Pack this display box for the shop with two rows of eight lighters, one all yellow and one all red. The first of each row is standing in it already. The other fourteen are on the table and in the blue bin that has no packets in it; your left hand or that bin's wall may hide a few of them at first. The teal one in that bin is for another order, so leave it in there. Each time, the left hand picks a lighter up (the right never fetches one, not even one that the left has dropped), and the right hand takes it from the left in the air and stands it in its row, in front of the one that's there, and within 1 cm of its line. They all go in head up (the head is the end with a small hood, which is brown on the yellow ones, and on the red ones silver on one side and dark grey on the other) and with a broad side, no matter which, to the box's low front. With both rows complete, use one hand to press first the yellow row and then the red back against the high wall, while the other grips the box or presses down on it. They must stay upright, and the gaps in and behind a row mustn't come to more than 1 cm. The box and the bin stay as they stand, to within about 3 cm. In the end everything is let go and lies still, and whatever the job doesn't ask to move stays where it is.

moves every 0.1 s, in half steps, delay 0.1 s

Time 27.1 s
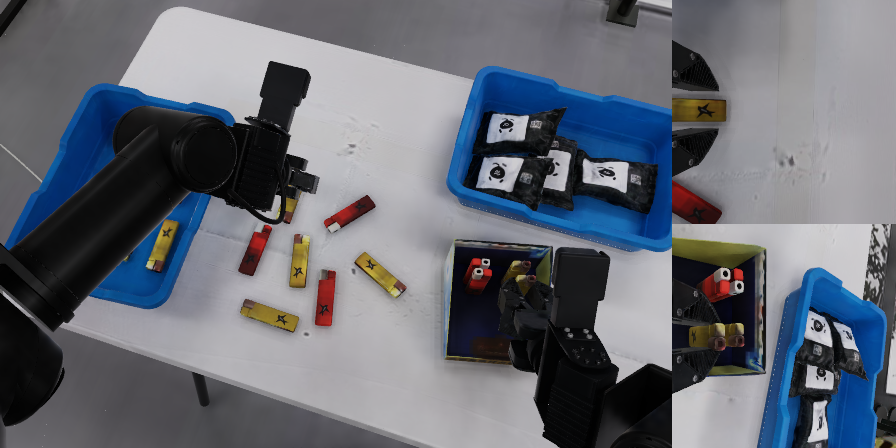C564 R560702324505570571600500492023e592650205 L483712370512589544596500472036e430629282

R498506506 L500508504
R498506508 L502510504
R499508510 L502512504
R498506508 L502510502
R500506504 L502508504
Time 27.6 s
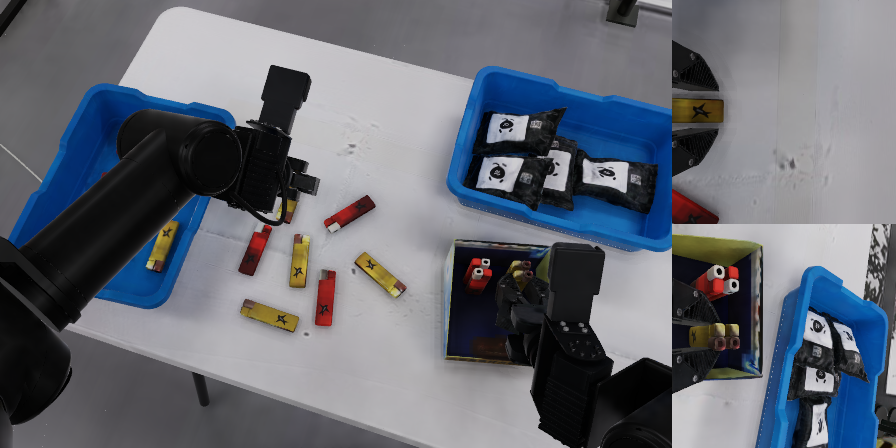C564 R560704326505570571600500492023e591650207 L483715371512589544596500472036e431630282

R500504502 L502510504
L502508502
R498502500 L502504502
R500504500
R500504500
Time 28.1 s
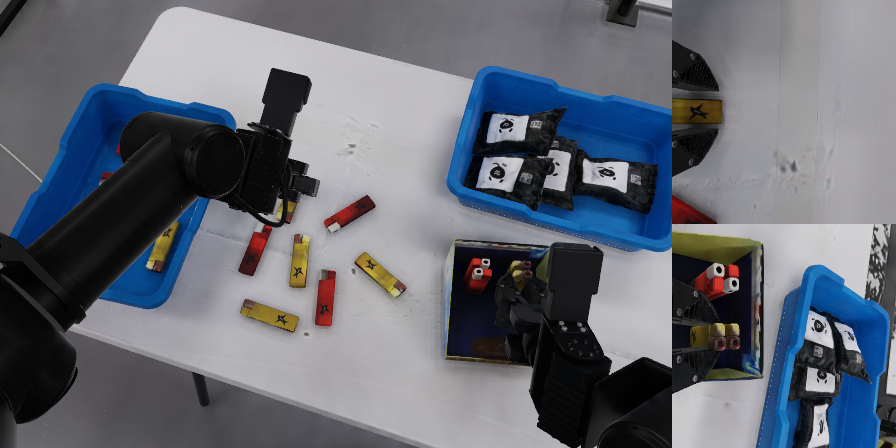C564 R560705327505570571600500492023e591650207 L483717371512589544596501472036e432630283

hold
hold
hold
R498500500500500500514 L500498500500500500475
R500500500500500500508 L500498500500500500475
R500500500500500500506 L500498500500500500481
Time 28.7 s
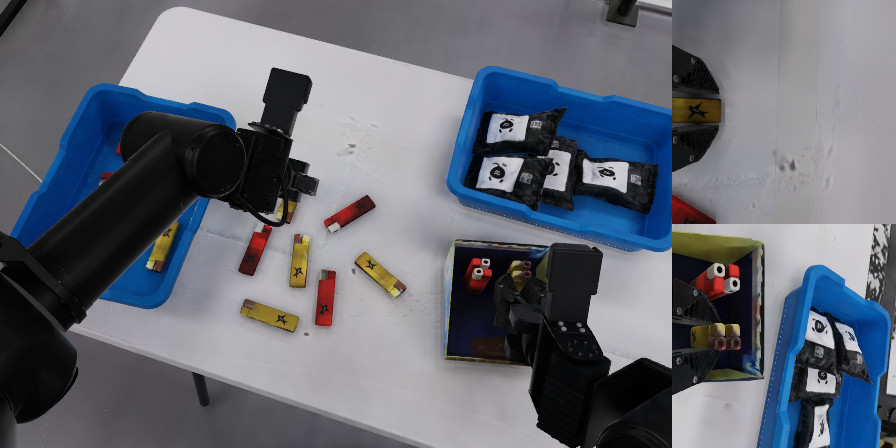C564 R560705327505570571600500492027e591650207 L483717372513589544596500472027e432630283

L500498500500500500490
R500494494 L500488496500500500490
R499486488 L500476494500500500490
R499472476502498500500 L505462482495494490490
R496462468502496498500 L512450469489490483490
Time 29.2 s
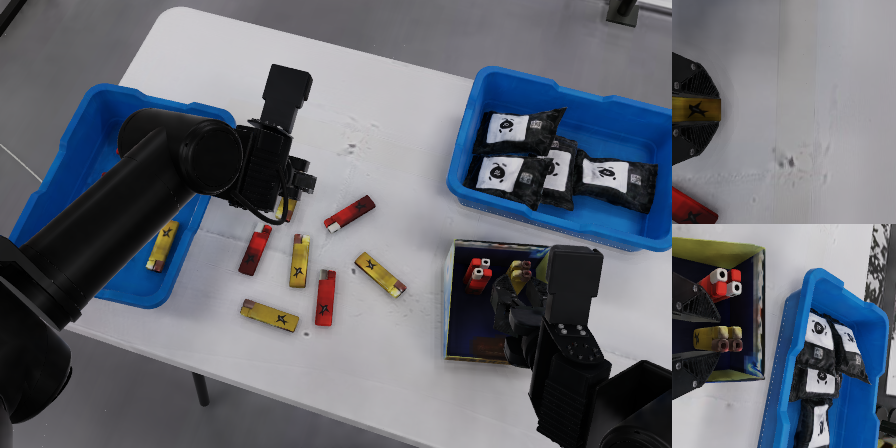C564 R559703325505570571600500493031e592650205 L484713370513589543596499472023e430630282

R482454467508486492500 L525444450482484469490
R470446470513474489500 L538440440477478457490
R454446469517460483511 L542446427469474452490
R444444473521452477511 L544446427465474450490
R436442476523448477509 L544448425461474452490
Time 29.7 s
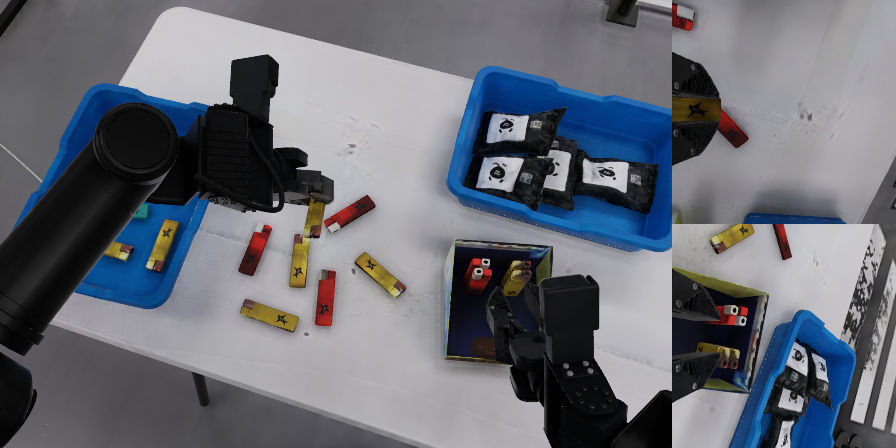C564 R553691318495562578598489514036e601645200 L494699355538588528592462494022e423633275

R436442476525446476500 L544448425457474454490e501538452
R436444474525446476500 L548448425453476459490e509538455
R436446474525448476500 L550448425449478459490
R436444474525448476500 L546448427448482463490
R438446474523446477500 L546450425444484465490
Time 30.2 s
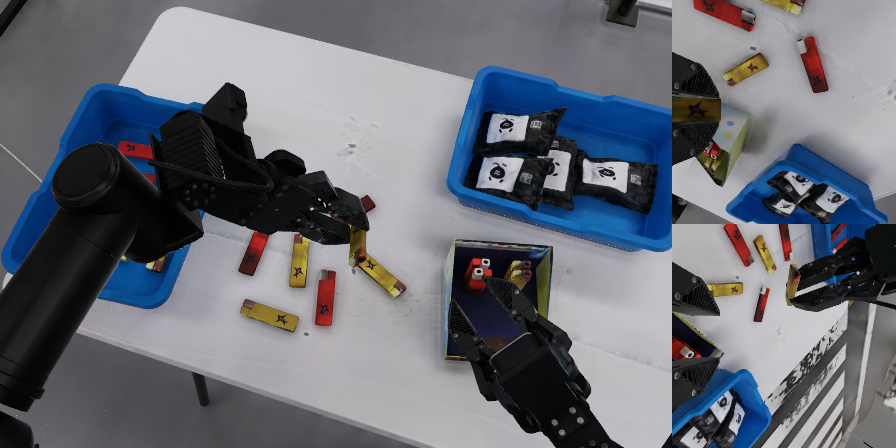C564 R536676312468547582576461552042e615634201 L506684335568574504568436536022e423640264

R443456483519454479500 L546458433450486471490
R450468495517464483500e509484523 L546468439456488475490
R458486508511478489500e493502524 L542486457471494484490
R467502522506488496500 L537502474483496491490e509508489
R477508521502494498500 L527506486492498496490e506504498
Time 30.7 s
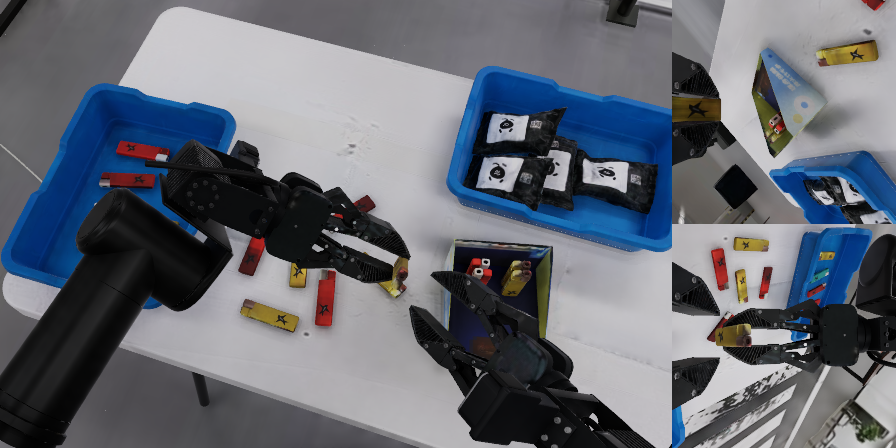C564 R523668310449542575549443566042e619629207 L518676321583555487549442565023e425645257

R487510519 L519510489
R495506510 L510506497
R500502504 L504502500
hold
hold
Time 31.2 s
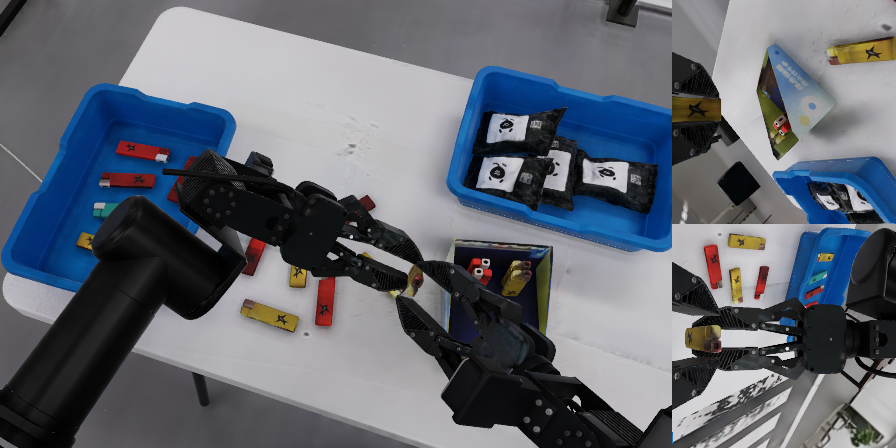C564 R521669313448542574548443566042e617630211 L521677320583554486548443566023e427646256

hold
R502498500
R504494498
R504494498500500500470
R504494498500500500470
R502496498500500500478
R500498500500500500490
R500498500502500500490 L498500500500500500515
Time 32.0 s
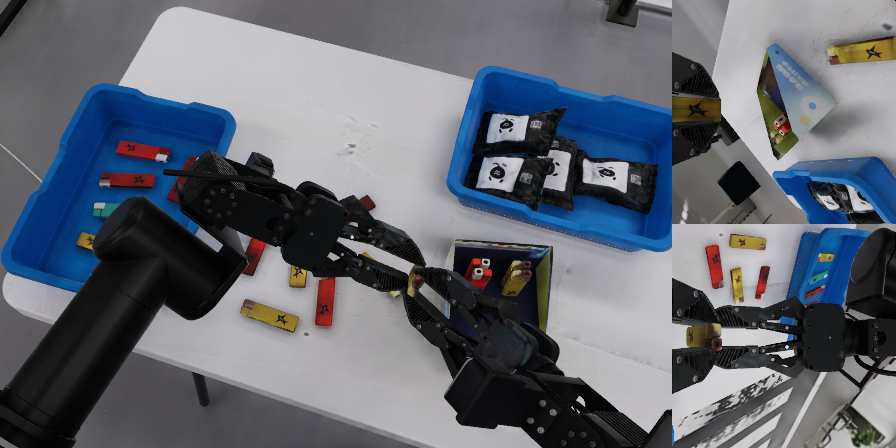C564 R521669313448542574548443566023e618629210 L522677320583554486548443567023e426646256

R500498500502500500490 L498500500500500500515
R504496494 L488494503500500500512
R507494488 L476488503502500500505
R519498485496508504490 L458490508510502505500
R531500486492518508490 L447494511519506509500
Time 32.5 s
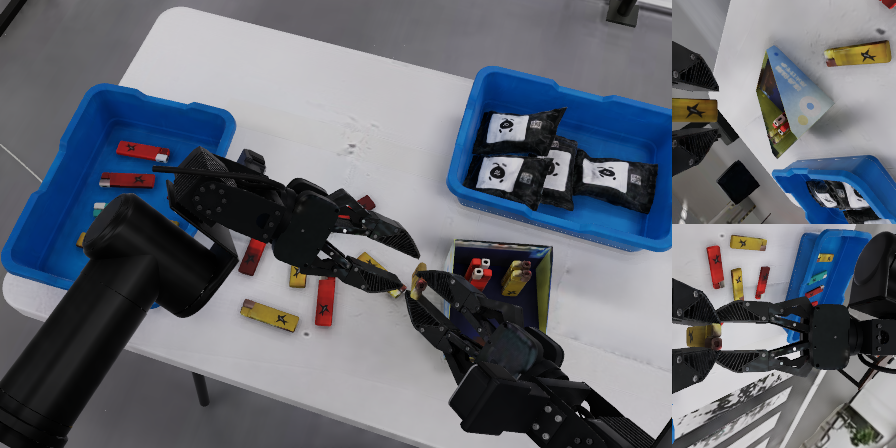C564 R523668312448542575549443566023e618629208 L518676320583555487548442566036e424645256

R548516491485532515490 L435512518535510518500
R558528499479544519490 L429532522546512527500
R566540504475554524490 L429542522552514531500
R567540508474558528490 L429548522556516535500
R571546510472562528490 L427552520552520539500
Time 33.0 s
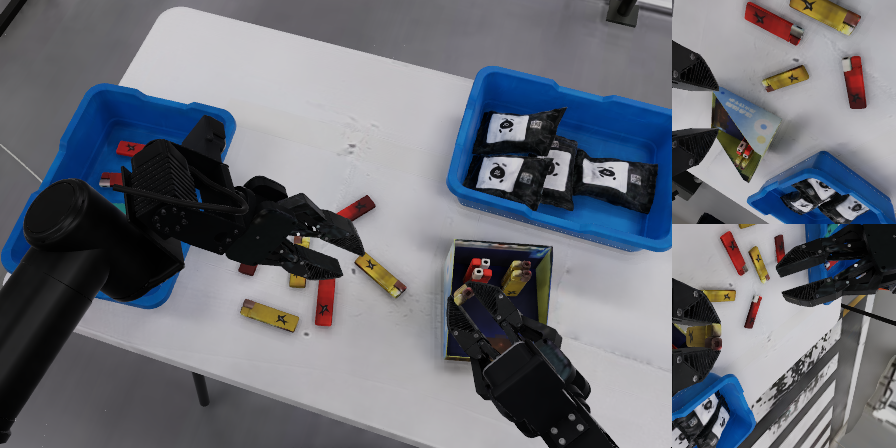C564 R537674311470549582579464550023e614635201 L501683326568573504567436536036e415640256

R573548514472562528490e414568469 L429550520548524539500e465478492
R571550514472560528490e404566476 L427550524547526543500
R575552512474560528490 L427552522545526547500
R563554518479548521490 L431550520539528548500
R549562521483538515490 L431552516533530550500
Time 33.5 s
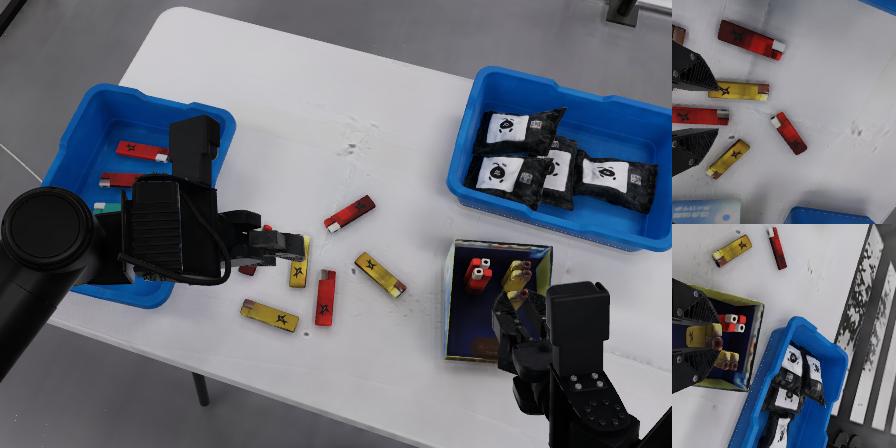C564 R554686314499565576600494507023e594649196 L481698333538588529592462494036e408636254

R530562526488522509490 L441552516527526544500
R512562529494510504490 L453550513522524539500
R507548524 L473538510514516527500
R499536516 L488528505507508514500
R498518508 L496514502504504506500
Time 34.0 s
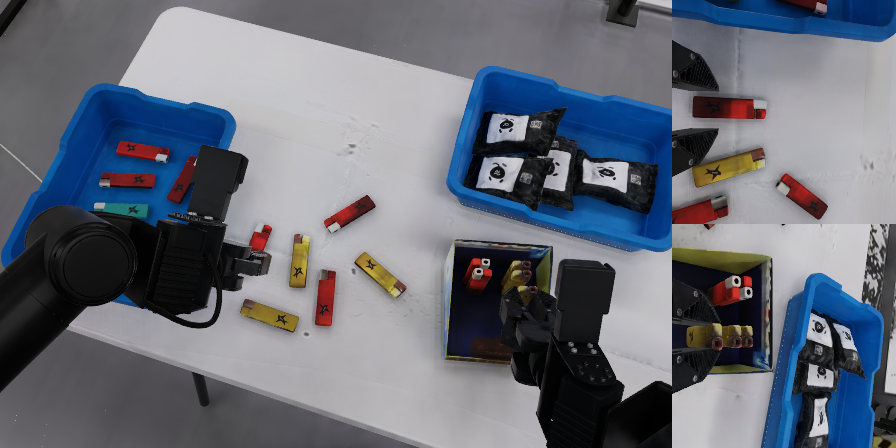C564 R560701321506570571600500492023e587652200 L467710338514589543596499471036e406633254

R498506502 L500506498
hold
hold
hold
R498506508 L502506500
R499510514 L502512504
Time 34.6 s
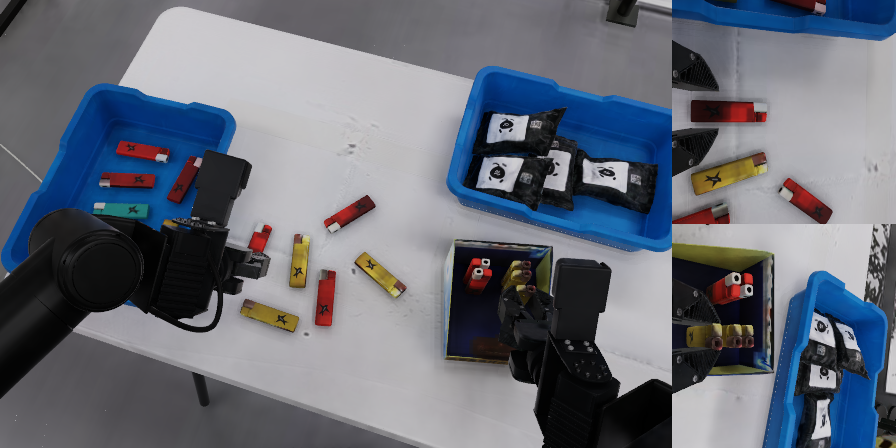C564 R560701321506570571600500492023e586652200 L467711338513589544596501471036e407634254

R499512516 L502520506
R501512514 L502522506
R501510510 L502520504
R500508506 L502516502
R498506504e512496505 L502512502
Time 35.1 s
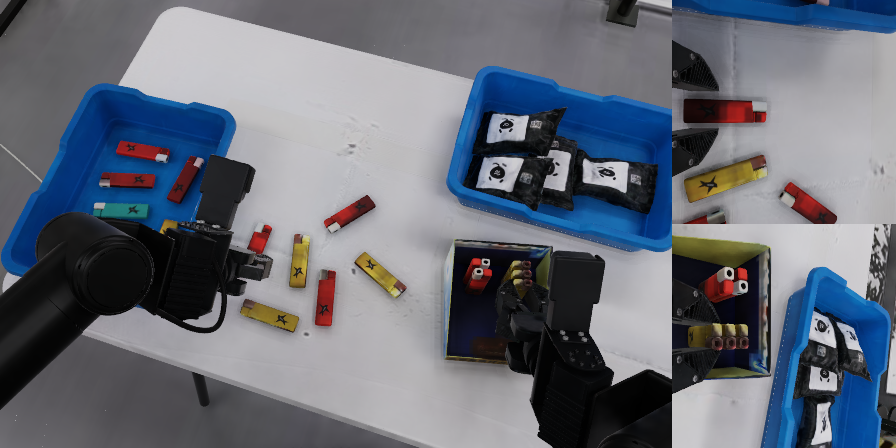C564 R560704324506570571600500492023e586652203 L468715339513589544595501470036e408635255

R498508500e514494505 L502508502
R504508498500498500514 L500504502498500498475
R504506496498498500508 L500502500500500498475
R504506496498500498505 L498500500500500500481
L498500498500500502490
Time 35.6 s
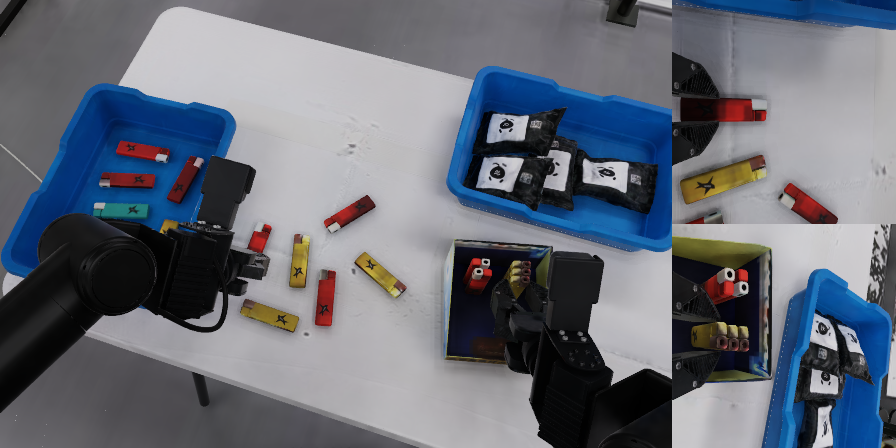C564 R560705324505570571600500493031e588651203 L468717340514589544595500470022e408635255

R500494494 L498490496500500500490
R497484488 L500478494500500500490
R497472478502498500500 L506464492502512498490
R498464470502496500500 L517454487504522494490
R488462471508486502500 L529452484507540490490
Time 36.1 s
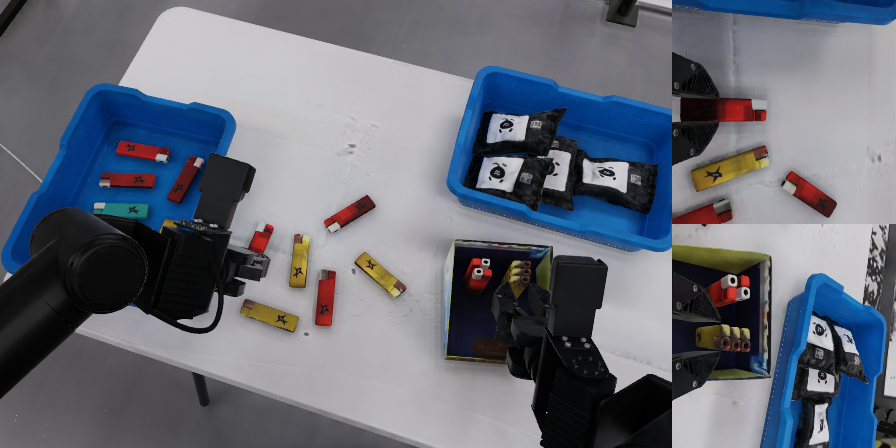C564 R559700320504570572600500494031e591650200 L470710338519588543593498463022e404630256

R481458477516476505500 L543454479509556485490
R469464480522462507512 L545458477511564483490
R461468484528452506512 L553462475511568481490
R459472482530448506509 L552464473513566481490
R457474483528448506500 L555462477517566477490
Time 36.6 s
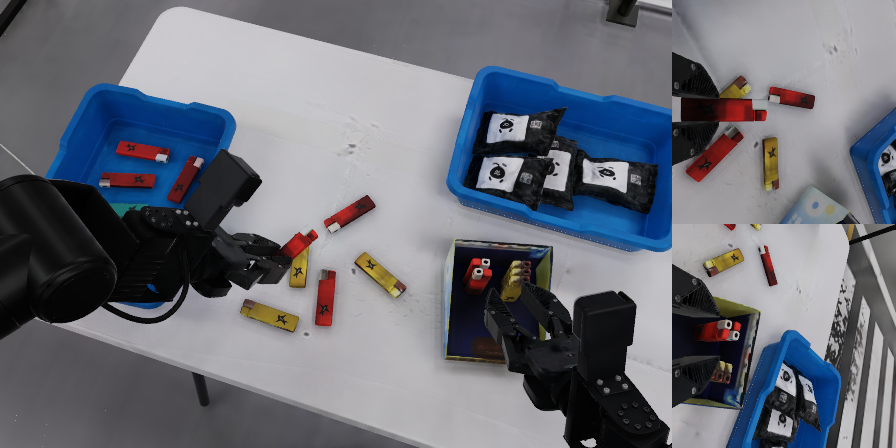C564 R551690318476553581596504526040e603644192 L482700333553579531561491421022e396619258

R461478484528448506500 L553464475517564475490
R461476488530450506500 L549466477516562473490
R465478490530450506500 L551464479520560467490e528544502
R463478490530450506500 L551466481520556465490e546564505
R466476494530452506500 L551466483518552459490
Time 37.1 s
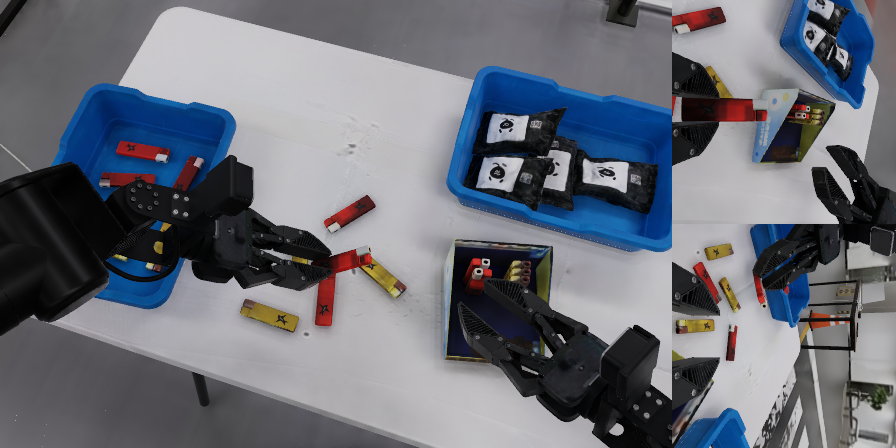C564 R538681313434527570572496570042e609640193 L497689325582557501503498400023e399621260

R464476494531450508500 L553460487519550455490
R464480502526458506500 L551470487516542459490
R463486510520468505500 L551476489514536465490
R459492514512478503500 L548486491509522477490
R461498518506490500500 L544494493505512486490
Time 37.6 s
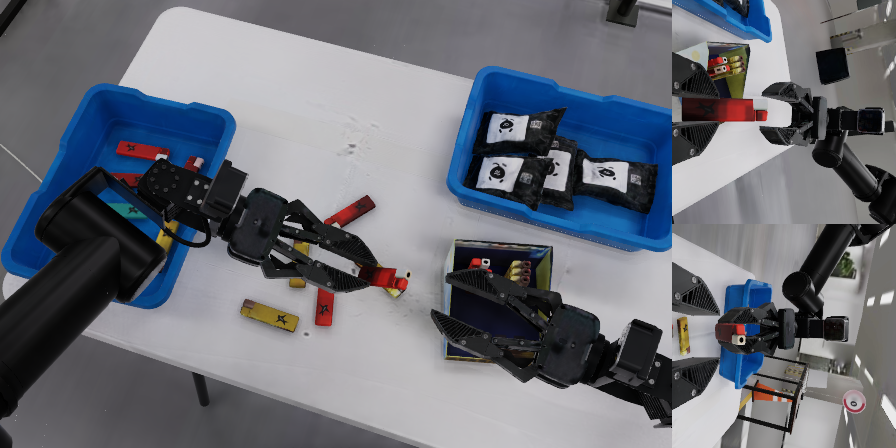C564 R527675312410508543541481589042e601644208 L510681320591527470465518408023e420637267

R469500514 L530500492502506494490
R477500511e477510511 L524504495
R488502507e482508505 L510504497
L506500498
hold
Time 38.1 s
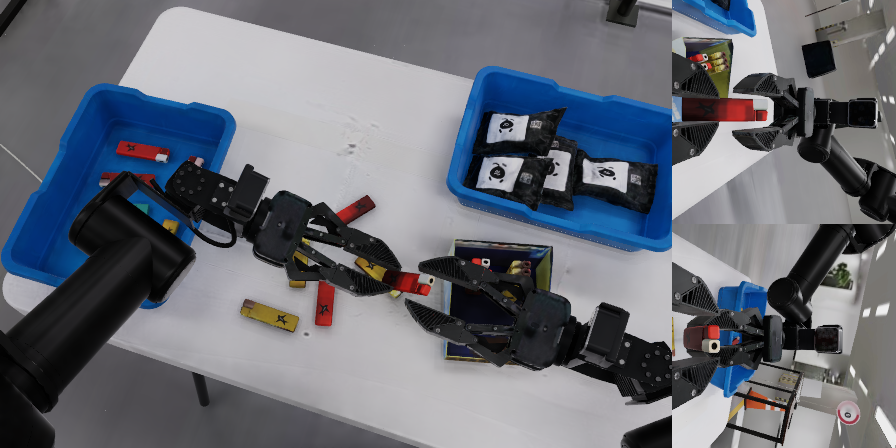C564 R521675315409507540538479590042e596646212 L516681318591524467462520410023e427639269

hold
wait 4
R504502500500500500470
R506504502500500500470
R506504502500500502478
R502500502502500502490
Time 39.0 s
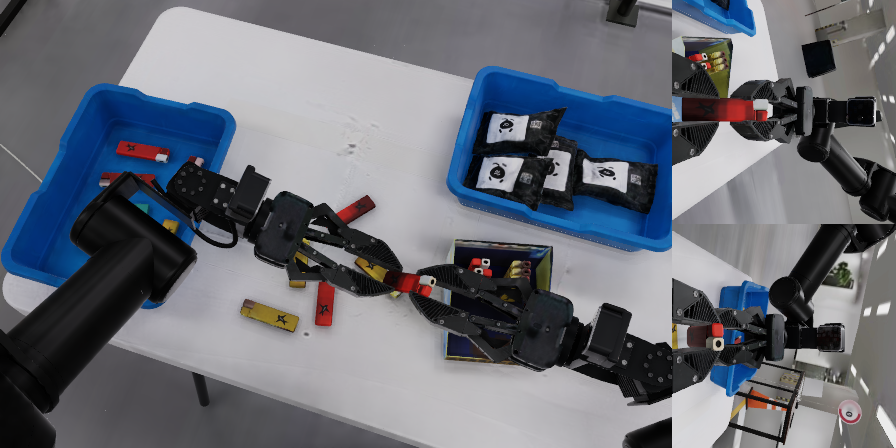C564 R522675315409507540538479590023e596646212 L516681318591524467462520410023e427640269

R500500502500500500490 L500498502500500500515
R500500502500500498490 L498498502500500500515
R508498498 L488496505500500500512
R516496495 L476496507500500500505
R526500492496508500490 L465500518504500506500
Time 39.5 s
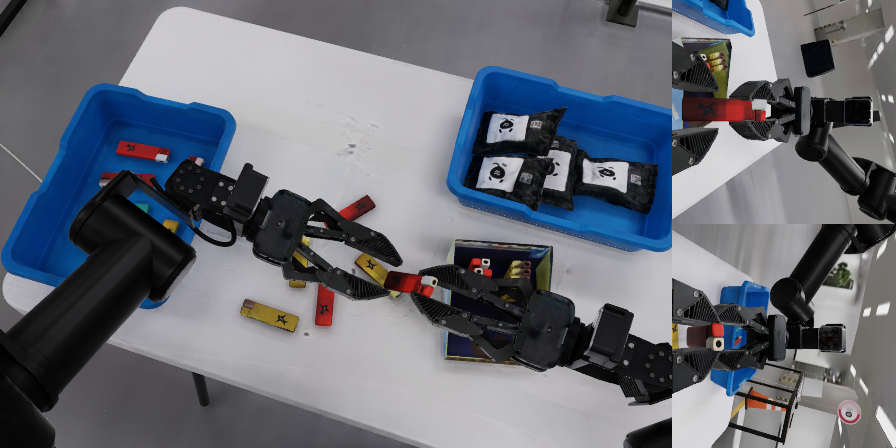C564 R523676315409507540538479590023e597646211 L515680318591524467462520410035e426639269

R529504490490516499490 L463504522509500513500
R532512492480530495490 L473516526516500525500
R532512494474542494490 L485526525520500533500
R525514490469550492490 L497532520524502539500
R522514493465554490490 L503536520525504543500
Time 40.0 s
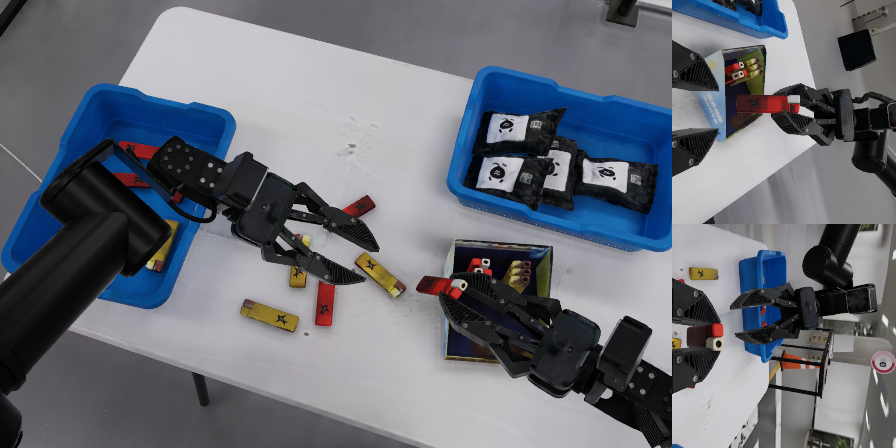C564 R534680315428523566566493575023e604644197 L508686325582550473457523413036e421634272

R517510491465554492490 L507534518525506543500
R522510495467556492490 L507536520525506543500
R520512495465556492490e445534485 L505536520523508543500
R518508499465556492490e414550505 L505534520521508543500
R522508503467554492490 L507534520519508545500
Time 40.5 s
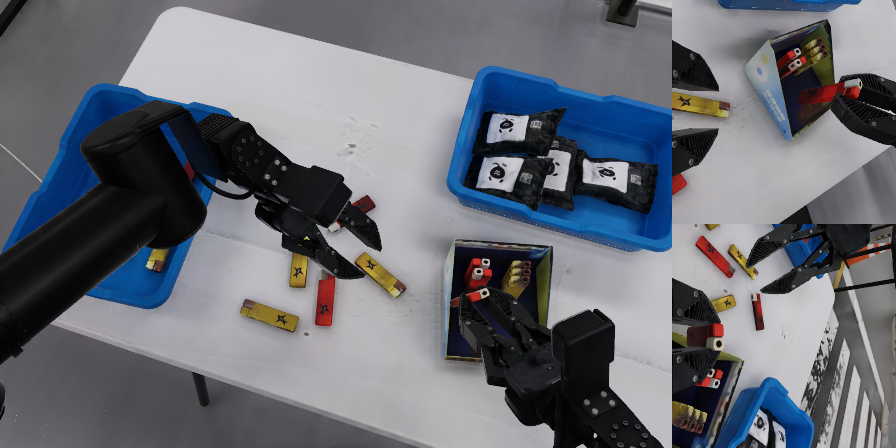C564 R541686314469551580594503535023e599646190 L509696331557580482445521419036e421629276

R524510505469554492490 L509536519517508545500
R521524513476544493490 L511536519515510545500e564508530
R511536519480534497490 L509536519515510545500
R514550525488520499490 L507538518512506539500
R504554530496508500490e508496532 L503538516510506535500
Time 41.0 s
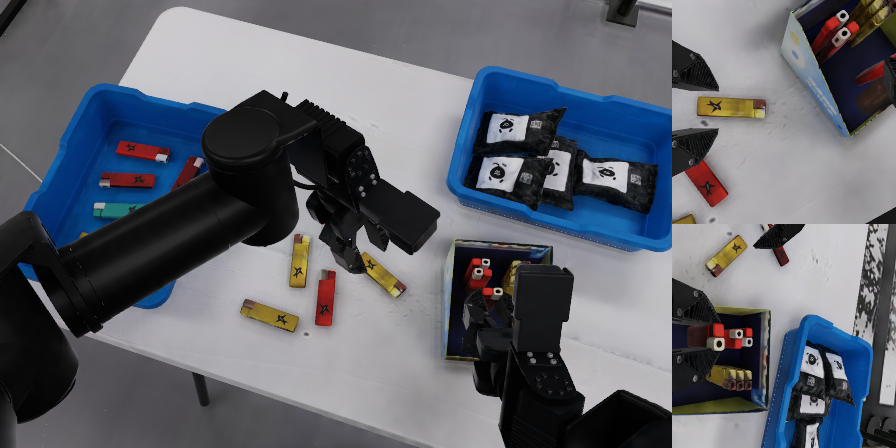C564 R546693317504570572600500495023e574656198 L510705336519598493434507426036e434630284

R505548522e528494526 L501534510505504524500
R503534518 L500526506503502512500
R501516510 L494514504500500506500
R500504502 L498504502
hold
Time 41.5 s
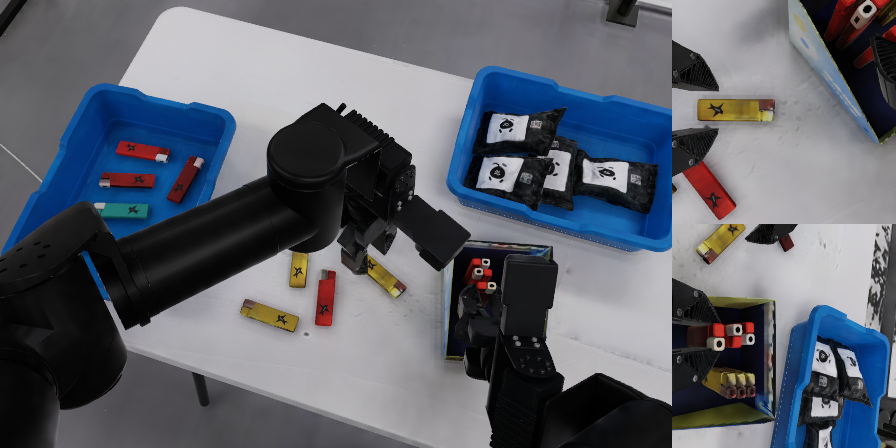C564 R547701322506571570600500492023e576655202 L510711338504600496431500427036e443630286

hold
hold
R498500504 L500508498
R498502506 L500514498
R498504504 L500510498
R498502504e521494513 L500512498
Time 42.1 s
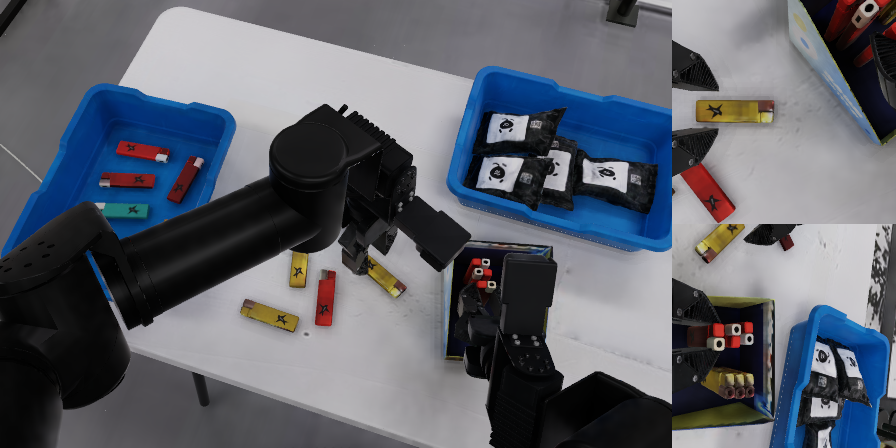C564 R547702322506571571600500492023e576655203 L510713338504600496431500427036e444630286

R496502506e523492517 L500514498500498500500
R504504506 L500512496
R498504504 L498512498
R500504506 L500516500
R500502506e515494513 L498514498
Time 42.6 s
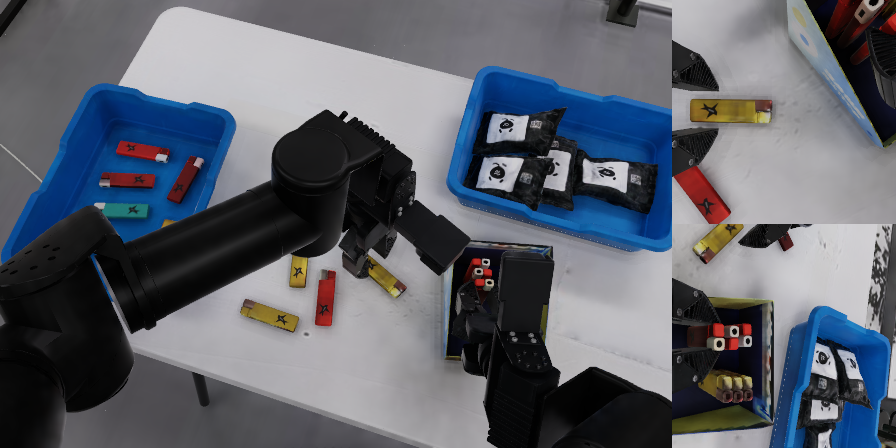C564 R547703323506571571600500492023e579654205 L511715338504600496432500427036e445631286

R498502502e519494511 L500512498
R502506500 L500514500
R500506500 L500512498
R500504500 L498506498
R502504502
